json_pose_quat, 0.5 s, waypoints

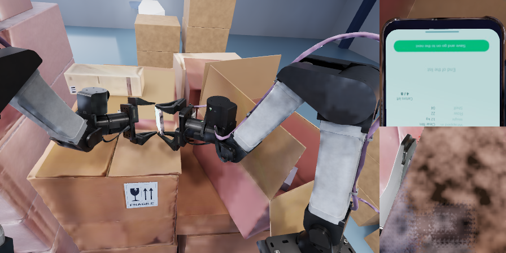R 347 13 153, 52 84 -12, -15 -4 -99, 88. L 395 38 125, 44 -87 -22, 50 3 87, 89. Camera -117 33 520, 75 -18 -64, -16 -98 8
{"right": {"position": [0.347, 0.013, 0.153], "rotation": [0.648, -0.706, 0.244, -0.147], "gripper": 0.088}, "left": {"position": [0.395, 0.038, 0.125], "rotation": [0.624, 0.697, 0.353, -0.002], "gripper": 0.089}}

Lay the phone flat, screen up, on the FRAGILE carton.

{"right": {"gripper": 0.048}, "left": {"position": [0.404, 0.020, 0.124], "rotation": [0.629, 0.695, 0.349, 0.001], "gripper": 0.090}}
